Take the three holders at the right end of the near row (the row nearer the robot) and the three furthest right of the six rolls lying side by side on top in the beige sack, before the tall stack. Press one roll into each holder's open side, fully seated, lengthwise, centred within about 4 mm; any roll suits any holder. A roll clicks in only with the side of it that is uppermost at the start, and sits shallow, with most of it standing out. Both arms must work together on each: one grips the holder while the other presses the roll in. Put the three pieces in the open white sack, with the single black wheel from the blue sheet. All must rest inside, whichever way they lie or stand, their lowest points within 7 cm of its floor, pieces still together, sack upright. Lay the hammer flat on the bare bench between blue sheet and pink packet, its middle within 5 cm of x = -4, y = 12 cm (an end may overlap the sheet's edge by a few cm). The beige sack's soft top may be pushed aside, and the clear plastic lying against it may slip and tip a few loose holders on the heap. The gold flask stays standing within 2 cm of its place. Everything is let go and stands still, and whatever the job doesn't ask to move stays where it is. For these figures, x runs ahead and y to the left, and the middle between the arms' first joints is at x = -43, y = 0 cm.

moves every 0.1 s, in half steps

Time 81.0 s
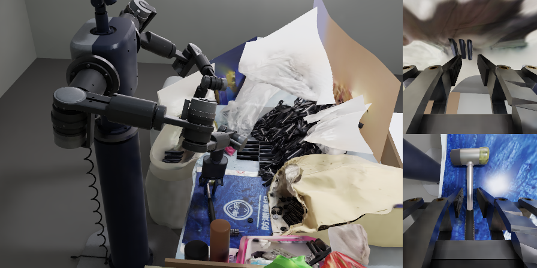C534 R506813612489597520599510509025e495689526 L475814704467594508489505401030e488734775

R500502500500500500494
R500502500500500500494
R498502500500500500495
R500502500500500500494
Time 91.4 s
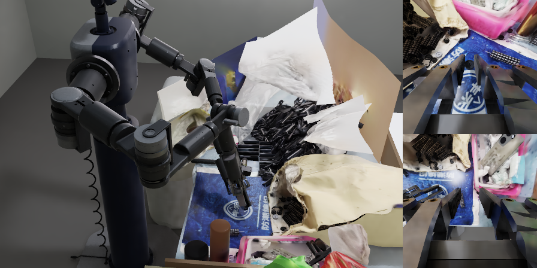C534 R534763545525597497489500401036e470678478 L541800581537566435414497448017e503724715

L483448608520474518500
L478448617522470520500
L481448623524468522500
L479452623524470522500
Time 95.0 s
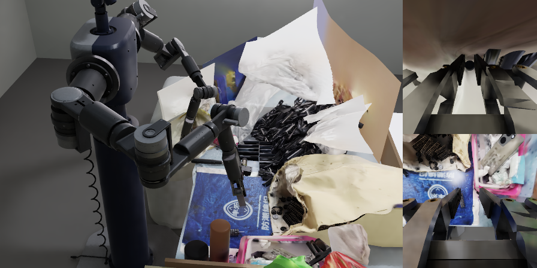C534 R534763545525597497489500401036e470678478 L472846732473596507489505401017e467737795

L494506501
hold
hold
hold
L500500500500500500514
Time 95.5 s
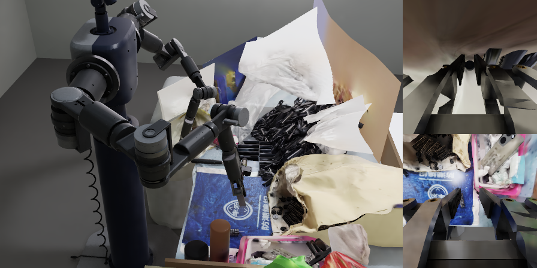C534 R534763545525597497489500401036e470678478 L472847732473596507489504401018e466737795

L500500500500500500510
L500500500500500500507
hold
hold
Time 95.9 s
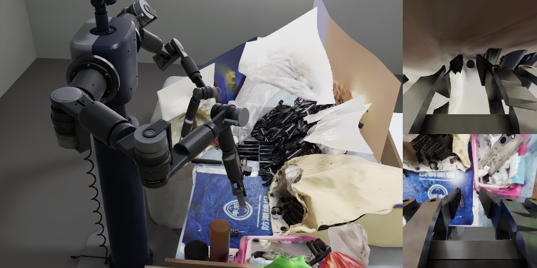C534 R534763545525597497489500401036e470678478 L472847732473596507489504401026e466737795

hold
L502474498
L504450498500500502500
L508428495500500504500
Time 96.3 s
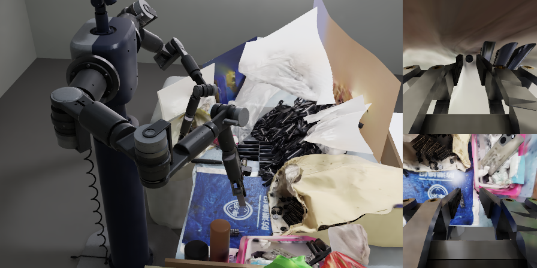C534 R534763545525597497489500401036e470678478 L471840731471595507489504401026e467736796

L515410494500500504500
L527400493
L534396494500500502500
L538394494
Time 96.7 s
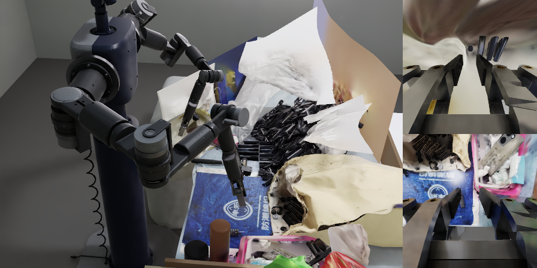C534 R534763545525597497489500401036e470678478 L474822730468594508488504401026e472731797

L540392494
L540398494500500500500e531482489
L539404492e532486483
L527430491
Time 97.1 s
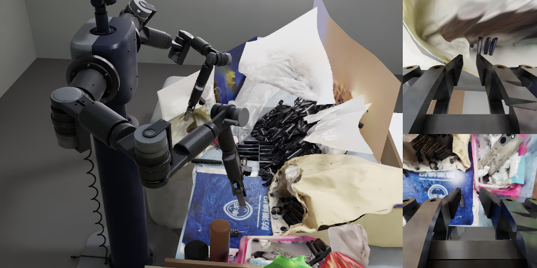C534 R534763545525597497489500401036e470678478 L482798730467594509489505401026e478726795

L521454494500500500500
L510478497
L506494497
hold
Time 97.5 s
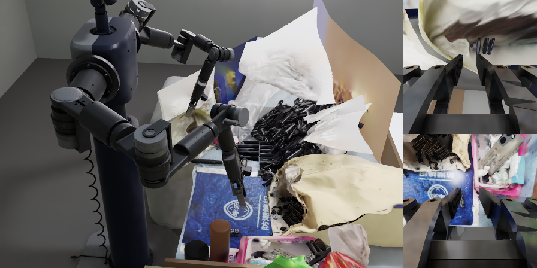C534 R534763545525597497489500401036e470678478 L483794730466594509489505401026e481724794

hold
hold
hold
hold
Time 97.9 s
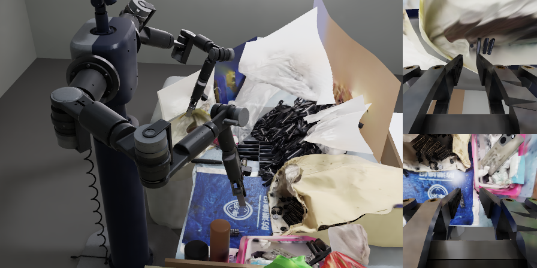C534 R534763545525597497489500401036e470678478 L483794730466594509489505401026e481724794

hold
hold
hold
hold
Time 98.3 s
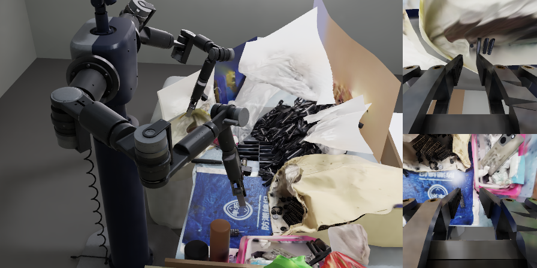C534 R534763545525597497489500401036e470678478 L483794730466594509489505401026e481724794

hold
hold
hold
